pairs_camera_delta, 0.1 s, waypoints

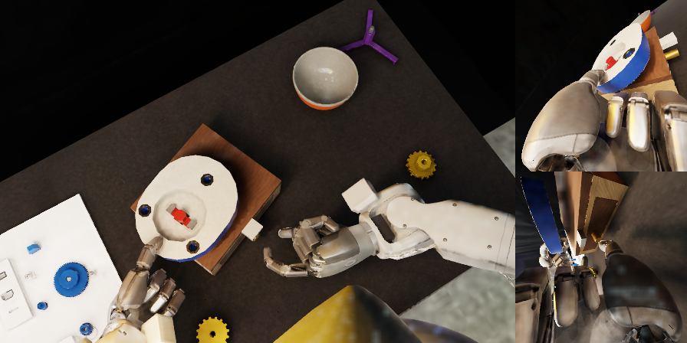R 33 119 890, -84 -22 49, 53 -47 70, 39, tips -46 -70 196, -43 -120 200, -22 -78 99, -2 -81 93, 16 -87 81. L -155 117 831, 44 -86 24, 3 28 96, 30, tips -44 77 190, -43 120 197, -20 79 100, 0 81 94, 18 85 83. Camera 955, 0 -30 -95

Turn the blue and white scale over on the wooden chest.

R: position x=-4 y=+0 z=+8 rotation rx=+0.1 ry=+0.1 rz=+0.0 grip=+2 | L: position x=-2 y=+3 z=+3 rotation rx=-0.3 ry=-0.3 rz=+0.1 grip=-30 index index_x=+0 index_y=+0 index_z=+0
